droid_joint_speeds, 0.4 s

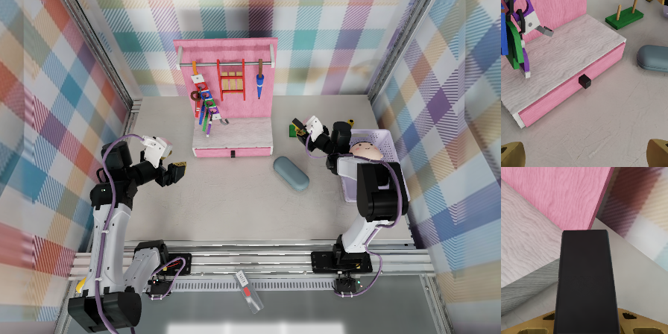R joints 3 100 47 34 -35 -29, 457 -195 156, 76 59 -27, 65 -70 30, 22. L joints 7 49 52 -40 41 26, 260 226 271, 66 -59 -46, -65 -76 3, 64. Camera -161 1 954, 50 0 -87, -1 -100 -1

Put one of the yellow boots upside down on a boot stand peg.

[-0.11, 0.14, 0.25, -0.26, 0.03, 0.13, 1.00, 0.00, 0.00, 0.00, 0.00, 0.00, 0.00, 0.31]
